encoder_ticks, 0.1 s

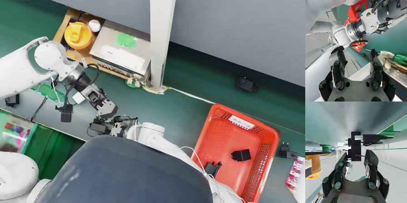R joints -65 -76 22 -104 115 26 -50, 183 186 69, -9 75 -65, -99 -10 1, 51. L joints 50 -20 -42 -110 142 13 74, 254 158 230, -33 -80 -50, 35 39 -85, 68. Camera 192 -13 1002, 17 6 -98, 34 -94 0
1314,1189,2304,870,3362,2342,1483,51,2618,1821,1568,799,3664,2195,2894,68

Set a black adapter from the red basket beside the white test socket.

1314,1198,2308,856,3370,2343,1477,53,2618,1821,1568,799,3664,2195,2894,68
